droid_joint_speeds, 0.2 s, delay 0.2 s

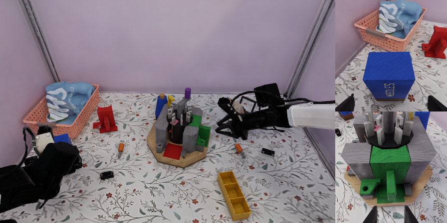R joints 18 104 65 -9 -44 -38, 387 -159 129, 28 80 -53, 95 -31 3, 32. L joints -41 52 22 -19 -54 -41, 254 360 137, 84 34 -42, 37 -93 -1, 90. Camera -171 12 679, 76 2 -65, 2 -100 0

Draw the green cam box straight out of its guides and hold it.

[-0.01, -0.03, 0.00, -0.03, -0.01, -0.02, 0.66, 0.00, -0.01, 0.00, -0.02, 0.00, -0.02, 0.04]
